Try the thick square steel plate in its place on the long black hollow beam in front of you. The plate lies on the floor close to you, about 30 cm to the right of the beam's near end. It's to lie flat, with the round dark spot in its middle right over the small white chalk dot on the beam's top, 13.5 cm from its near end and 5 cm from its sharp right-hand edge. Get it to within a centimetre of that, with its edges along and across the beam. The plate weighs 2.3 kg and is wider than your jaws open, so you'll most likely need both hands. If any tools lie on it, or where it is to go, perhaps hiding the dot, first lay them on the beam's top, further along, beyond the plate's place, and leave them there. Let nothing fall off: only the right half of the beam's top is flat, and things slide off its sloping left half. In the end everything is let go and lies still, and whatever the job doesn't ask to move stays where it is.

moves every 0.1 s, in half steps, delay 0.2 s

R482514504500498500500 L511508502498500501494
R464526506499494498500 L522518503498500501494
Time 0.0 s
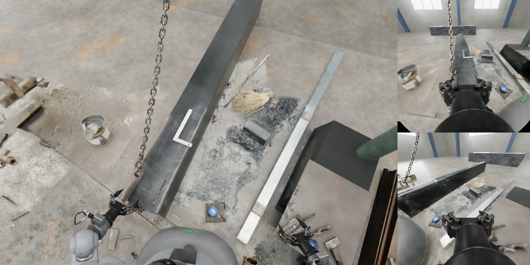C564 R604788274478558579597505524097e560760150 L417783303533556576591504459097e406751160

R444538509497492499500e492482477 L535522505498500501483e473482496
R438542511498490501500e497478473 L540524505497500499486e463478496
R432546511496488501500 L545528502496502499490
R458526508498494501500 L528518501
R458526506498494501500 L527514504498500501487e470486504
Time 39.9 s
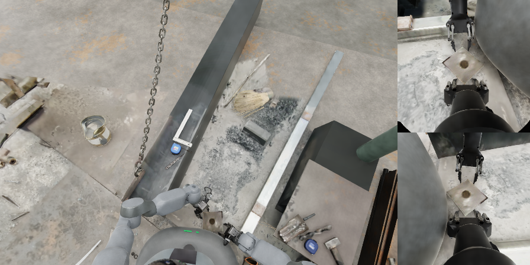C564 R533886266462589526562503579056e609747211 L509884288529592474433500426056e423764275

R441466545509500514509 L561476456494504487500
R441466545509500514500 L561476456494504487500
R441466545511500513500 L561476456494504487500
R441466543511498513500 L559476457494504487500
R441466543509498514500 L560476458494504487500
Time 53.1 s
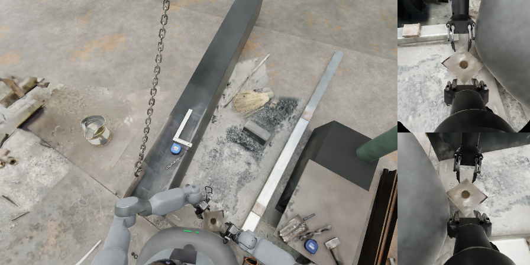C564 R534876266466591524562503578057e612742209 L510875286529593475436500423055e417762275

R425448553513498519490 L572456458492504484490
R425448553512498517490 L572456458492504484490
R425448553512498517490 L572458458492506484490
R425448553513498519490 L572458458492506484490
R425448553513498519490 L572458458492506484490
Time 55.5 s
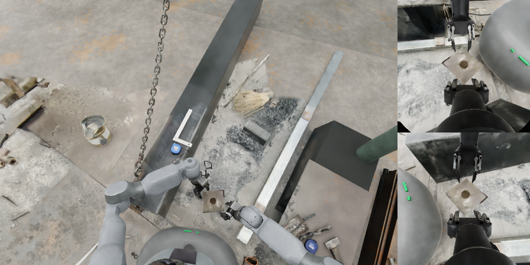C564 R532837292465591524563504578056e618729217 L507835312529593476436500423055e411745290

R427404546510482509490 L533414478491500486490
R424408543508478510490 L525418475493498485490
R418412545508476510490 L518418477493496485490
R414418540508474510490 L511420475493492485490
R414424538507474508490 L509420478495488487490e453464499
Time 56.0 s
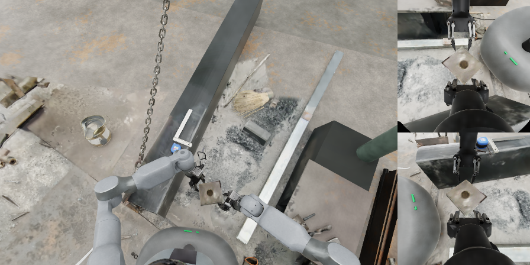C564 R527821302462590522555503584055e618716231 L500821319532592479444500417054e402736292

R408426533507470508490e476464578 L502424476497486486490e445462493
R403430531505468509490 L496426476497486486490
R396436523503464509490 L491430473497484486490
R392438524503462509490 L490430478498480488490
R388440524504462511490e451458586 L489432480500480487490
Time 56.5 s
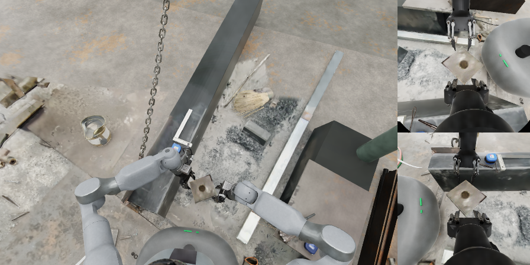C564 R518813308459590515539503592054e614709244 L488813320535592484460500408054e388730288

R386444520504464511490e447454586 L488434483502480487490
R386448512504464511490 L490438482501482485490
R384452506502464512490 L490440482501482485490
R383454504502464512490 L489442487502482487490e453476461
R380456503500464513490e431470570 L490444491504484488490e457474462
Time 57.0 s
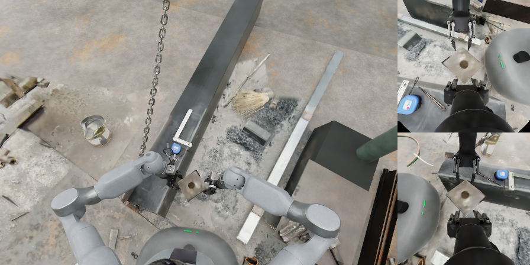C564 R504807314457590504516503599054e604702261 L472807319538592494484500401054e372726277

R380462496500466513490e426472568 L491450492504486488490
R380466488498466511490 L489454491504486488490
R378470482496468512490 L488458489502486489490
R378470484498468511490 L489460498505486490490
R379474480498468511490 L490462501505486490490
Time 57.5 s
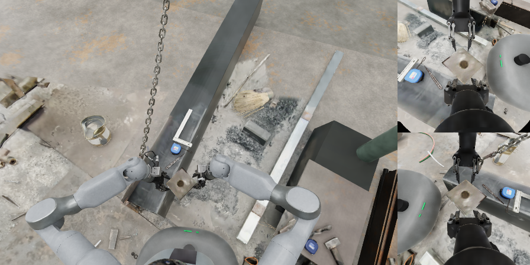C564 R488804320457590494493503600053e588698276 L456804317539592503507500400053e359715264

R378476476498468511490 L488464502507488489490
R377478474496468512490 L486468503507488489490
R376480470496470512490 L487468505507488489490
R383480472496472512490 L494466513509488489490
R392480469496474512490e434528523 L503464516509490489490
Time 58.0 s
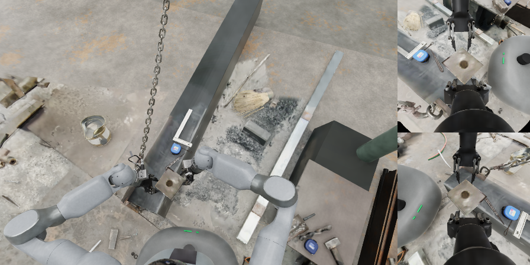C564 R474805323459590487477503597053e573698285 L443805315538592509523500403053e352708254

R402478466494478513490e446532516 L512464517508494487490
R415474461494484513490 L526462521509500489490
R418470463494486513490 L530460526511502488490
R417470461494484513490 L530460526511500488490
R417470461494484515490 L529462524511500488490
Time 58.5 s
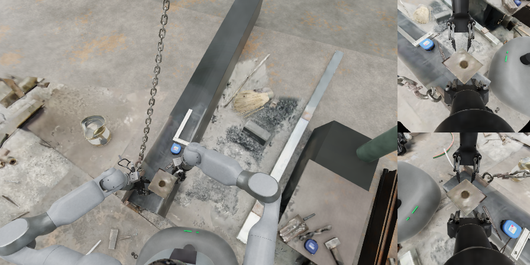C564 R464807325461591483466504594052e562703289 L434806313536592512533500406052e349704246

R420470458494484513490e472524505 L534462524511500488490
R424470456494486513490e475528502 L537460523511502488490
R423468454492488513490 L537460523511502488490
R426468456492488513490 L540460524511504488490
R425468454494486513490 L540460524511504488490
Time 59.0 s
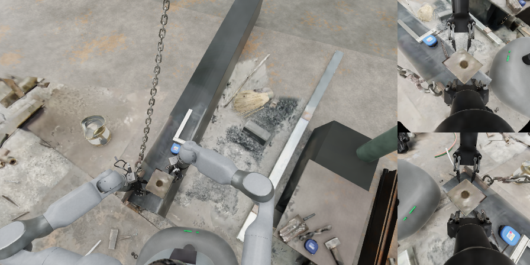C564 R460808326462591481462503593052e557706290 L430806313535592514537500407051e348702244

R423468454494486515490 L538460525511504488490
R429468452494486515490e480516503 L542460524511504488490
R433468451492488513490e484516501 L548460524511504488490
R435468450492490513490 L551460525511506488490
R436468450492490513490 L549460526511506488490
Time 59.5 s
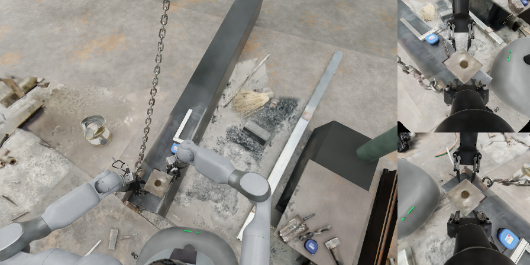C564 R459808326463591481460503592052e555707290 L429806313535592515539500408051e347701243

R435468450492490513490 L549460526511506488490
R435468450492490513490 L549460526511506488490
R435468450494490513490 L549460526511506488490
R435466450494490515490 L549460526511506488490
R435466450494490515490 L549460526511506488490
R436466450492490513490 L550460523511506488490
R436466450492488513490 L550460523511506488490
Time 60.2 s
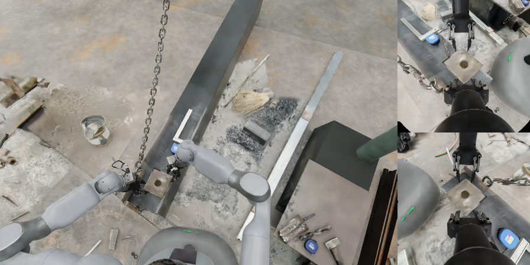C564 R459808326463591481461503592052e555708290 L428806313535592515539501408051e347701243

R436466450492488513490 L550460523511506488490
R435466450493490515490 L548460524509506489490
R434468449493490515490 L548460524509508489490
R435466450492490513490 L548460524511508488490
R437464452494490513490 L551458527511506488490
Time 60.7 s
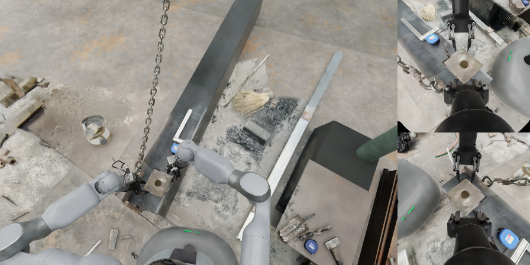C564 R459808326463591481461503592052e555708290 L428806313535593515539500408051e347701243

R437464452494490513490 L551458527511506488490
R437466452494490515490 L551458527511506488490
R437466452494490515490 L551458527511506488490
R437466452492490513490 L551458527510506486490
R437466452492488513490 L551458527510506486490
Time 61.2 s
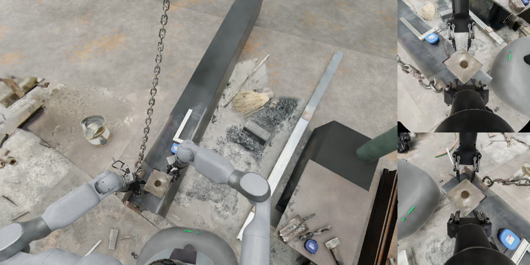C564 R458808326462591481461503592052e555708290 L428806313534593515539500408050e347701243

R437466452492488513490 L551458527511506488490
R437466452494490513490 L551458527511506488490
R437466452494490513490 L551458527511506488490
R437466452494490513490 L551458527511506488490
R437466452494490515490 L551458527511508488490
